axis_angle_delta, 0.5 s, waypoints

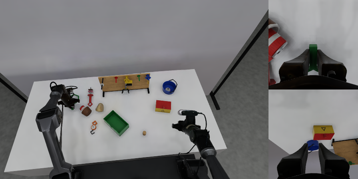R 222 -305 204, 57 0 -82, 12 99 9, 21. L 473 394 47, 0 0 -100, -5 100 0, 14. Camera -89 -33 1042, 56 -3 -83, -8 -100 -2

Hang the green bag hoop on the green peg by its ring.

right gripper: 2.2
left position: 0.1 -0.2 0.9; rotation: -0.77 0.37 -0.52 0.2; gripper: 0.3
